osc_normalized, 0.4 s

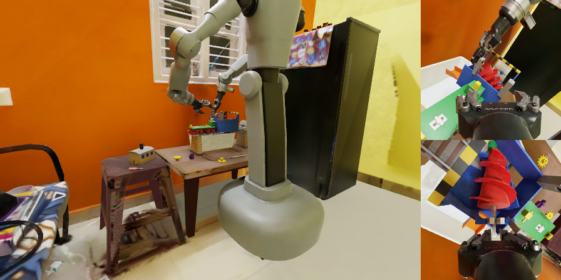R 463 39 266, 6 36 -93, -63 74 24, 18. L 336 159 313, 20 -89 -42, -78 -40 48, 80. Camera -814 885 450, 81 -53 -25, -54 -84 1

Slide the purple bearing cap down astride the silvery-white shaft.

[-0.006, -0.014, 0.039, 0.004, 0.002, 0.005, 0.62, 0.000, 0.000, 0.000, 0.000, 0.000, 0.000, -0.57]
